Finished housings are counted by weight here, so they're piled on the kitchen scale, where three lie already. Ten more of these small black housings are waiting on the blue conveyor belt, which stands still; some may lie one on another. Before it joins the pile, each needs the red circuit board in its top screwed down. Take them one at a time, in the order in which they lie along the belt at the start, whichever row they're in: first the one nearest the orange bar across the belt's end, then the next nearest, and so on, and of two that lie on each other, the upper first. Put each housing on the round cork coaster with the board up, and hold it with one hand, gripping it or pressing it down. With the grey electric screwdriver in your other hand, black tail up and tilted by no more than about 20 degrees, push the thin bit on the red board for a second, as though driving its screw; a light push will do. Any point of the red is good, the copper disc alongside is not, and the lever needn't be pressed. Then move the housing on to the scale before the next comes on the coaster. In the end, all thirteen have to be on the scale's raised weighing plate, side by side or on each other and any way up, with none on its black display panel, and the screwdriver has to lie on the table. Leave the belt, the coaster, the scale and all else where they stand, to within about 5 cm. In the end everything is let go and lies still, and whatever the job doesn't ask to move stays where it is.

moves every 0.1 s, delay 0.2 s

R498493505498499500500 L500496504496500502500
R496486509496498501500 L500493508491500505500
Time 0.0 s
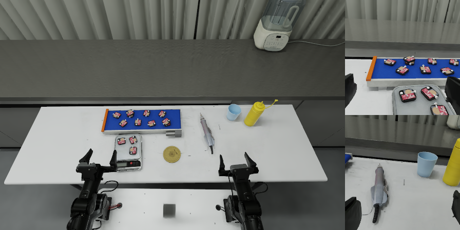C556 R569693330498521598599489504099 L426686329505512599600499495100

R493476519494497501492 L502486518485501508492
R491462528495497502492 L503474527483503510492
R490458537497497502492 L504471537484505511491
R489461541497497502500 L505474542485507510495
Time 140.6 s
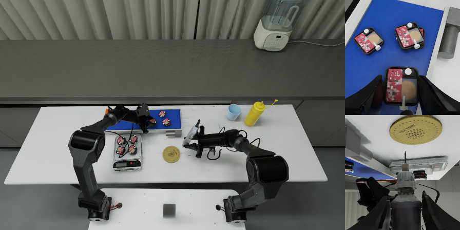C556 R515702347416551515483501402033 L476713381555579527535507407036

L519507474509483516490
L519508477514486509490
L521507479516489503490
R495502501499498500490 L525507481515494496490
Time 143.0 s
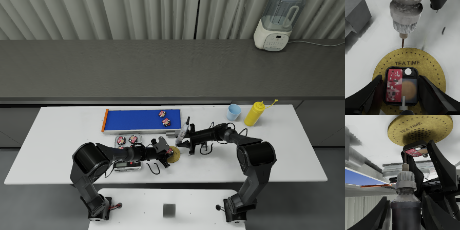C556 R506707350415552504493497400033 L497726346555575537550506413036

R498498498 L511499498501505496490
L509497499501504497490
L506497500501502497490
L504497501
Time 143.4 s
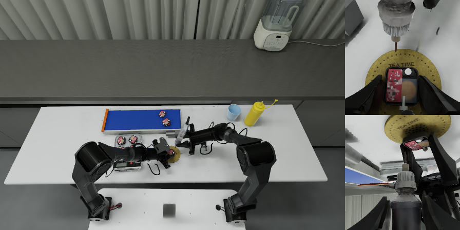C556 R506706350414551502495496400033 L499727345559573534546505411036

L502498501
hold
hold
hold
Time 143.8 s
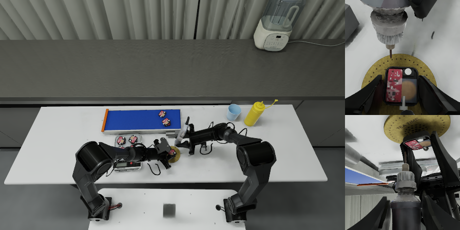C556 R506706350414552502496497400033 L501726345560572534545504411036

R497503497499499499490 L500503501500500501490
R493506494498497499490 L499507501499500502490
R492511494497497499490 L499509500
R493513496496498499490 L499508500498500502490
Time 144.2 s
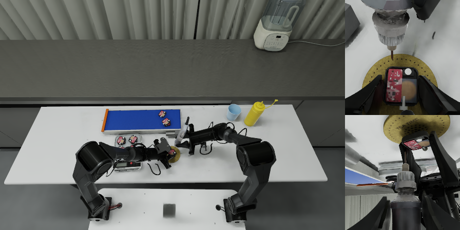C556 R505707349415552500497496400033 L501727345560572534545504411036

R495512498496499499490 L499506499
R497510501 L499504500
R499509502498500499490 L499504499
R500507503 L499504499
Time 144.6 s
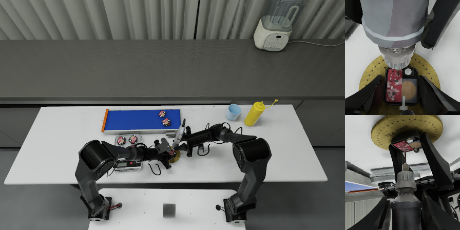C556 R502711347415553495501492400033 L501729345559574533545504411036

R500507503498501499490 L499503499
R500508502 L498503499
R500507502498500499490 L498503499
R500507502 L498503499
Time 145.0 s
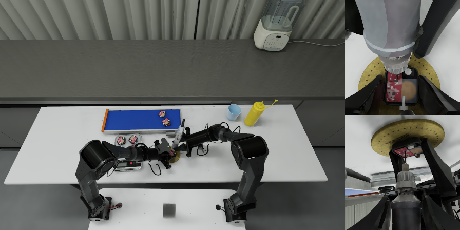C556 R502713348415553494501490401033 L501729345559573533545504411036

R501507501 L498503498
R502506500 L499503498
R502506500 L499502498
R502507500 L499502498
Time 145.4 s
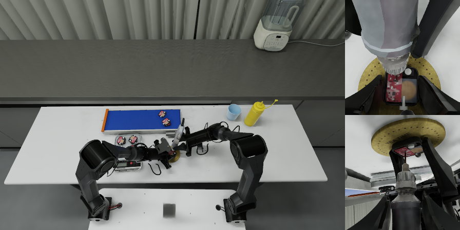C556 R502713348415552493501489401033 L500729345559573533546504411036

R502506499 L499502498
R501506500 L499502498
R502506500 L499502498
R502506500 L499502499
R502505500 L499502499
R501505500 L499502499
R501505500 L499501499
R501505500 L499502499
R502504500 L499501499
R502504500
R502504500
R501504500
R501504500
R501504500
R501504500
R501504500
R501504500
R502504500
R503489498504501500490
R503474496508501502490
R510464495508503501490 L500494500
R515455497508505502490 L499488500502499499490
R522454499507508504490 L495476502504498496490
R527461500506510505490 L491464505506496494490
R526474500505510505490 L482462512506491493490
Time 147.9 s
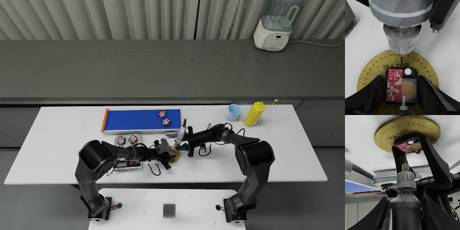C556 R507707347417556502495495400033 L499729344558574533544505410036

R522482500504509505490 L474466517504488494490
R515487500504506505490 L467472519503485495490
R510488502505505505490 L465474520502483495490
R504486503505503505490 L465475519502483495490
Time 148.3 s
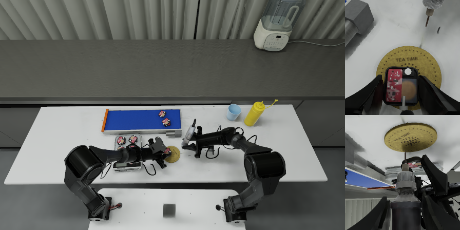C556 R515706346418556511485497401033 L491721346557572540551508414036

R500483503504501505490 L464475519502482495490
R498482503504500505490 L464476519502482494490
R497481502503500505490 L464477519503482495490
R497481502503500505490 L464477518503483495490
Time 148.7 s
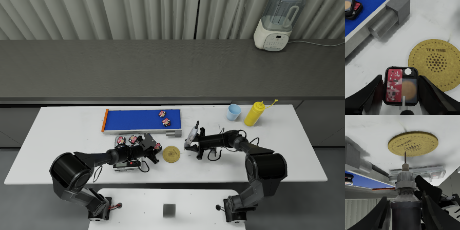C556 R517707346418556513483498402033 L479716350550571551565509424036

R497481502503500505490 L463477518504483496490
R497484502503500505490 L462478518504482495490
R497488501502500504490 L462479518504482496490
R498493502 L462481518504482495490
